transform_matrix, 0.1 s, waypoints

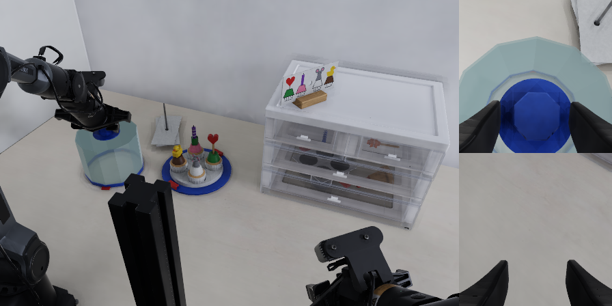R 153 -153 150, 52 49 -70, 68 -73 -1, 45. L 389 422 135, 55 18 -82, 33 -95 0, 52. Camera -199 -140 657, 72 30 -62, 38 -93 0
right matrix: 0.517 0.684 0.515 0.153 0.478 -0.730 0.488 -0.153 0.710 -0.006 -0.704 0.150; gripper: 0.045
left matrix: 0.773 0.325 0.545 0.389 0.269 -0.946 0.183 0.422 0.575 0.005 -0.818 0.135; gripper: 0.052

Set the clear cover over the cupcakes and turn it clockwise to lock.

right matrix: 0.521 0.677 0.520 0.153 0.479 -0.736 0.479 -0.152 0.706 0.000 -0.708 0.150
left matrix: 0.775 0.325 0.543 0.391 0.269 -0.946 0.183 0.423 0.572 0.004 -0.820 0.131
